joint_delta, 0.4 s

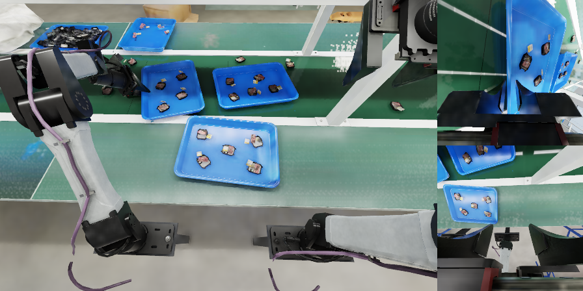R joints -12 84 111 -88 -6 -9, 269 -275 314, 48 0 -88, -3 -100 -2, 87. L joints 22 139 109 -29 34 -13, 540 335 24, 60 -37 -71, 22 -78 59, 24. Camera -2 4 525, 49 2 -87, 3 -100 -1

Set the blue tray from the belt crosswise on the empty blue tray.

L503498494506501503476
